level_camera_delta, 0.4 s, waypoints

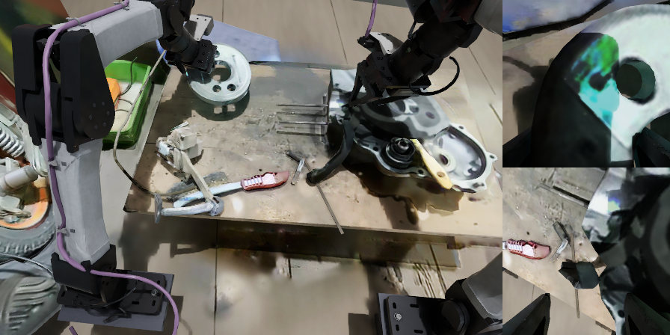R 197 425 369, -34 93 10, 91 31 27, 51. L -156 530 597, 14 88 45, 95 1 -32, 61. Camera 618, -4 88 47, 100 4 0

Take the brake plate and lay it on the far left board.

R497507499495504503499 L504506506500495497470
